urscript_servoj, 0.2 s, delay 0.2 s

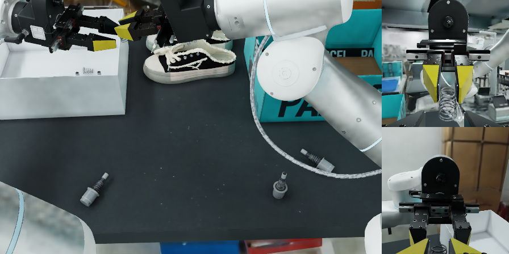R joints -43 60 -19 113 -95 44 61, 678 158 369, 22 92 -34, 97 -23 0, 15. L joints 48 83 -3 94 45 -8 -9, 686 179 344, -22 -97 -7, -98 22 0, 34. Camera 57 43 813, 66 -1 -75, -1 -100 1
servoj([-0.7575, 1.0515, -0.3291, 1.9730, -1.6578, 0.7618, 1.0564]) # right
rq_move(210) # right
servoj([0.8361, 1.4489, -0.0603, 1.6444, 0.7893, -0.1310, -0.1596]) # left
rq_move(151) # left

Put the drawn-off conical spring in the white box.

rq_move(222) # right
servoj([0.8182, 1.4481, -0.0397, 1.6761, 0.8045, -0.1085, -0.1672]) # left
rq_move(153) # left
